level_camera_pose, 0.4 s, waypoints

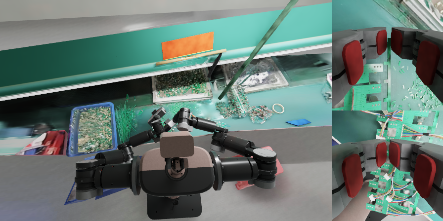R -44 1258 484, -32 95 8, 69 17 71, 16. L -96 1269 653, -4 81 58, 75 -36 55, 17. Camera 1308, -2 88 47, 100 2 0
R489814371468595508569517571016 L476817413496581558575464555017

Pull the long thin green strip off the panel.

R489815371469595507569517570016 L476818413496581558575464555009
